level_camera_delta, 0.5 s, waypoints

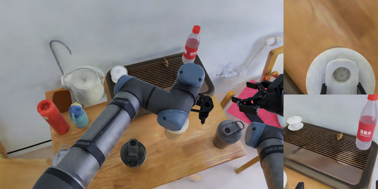R 352 725 427, -57 55 62, 74 0 68, 88. L 142 853 378, 0 100 0, -32 0 -95, 38. Camera 1007, 0 87 50, 100 0 0

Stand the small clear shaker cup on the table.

R500500500 L500437499499503500462
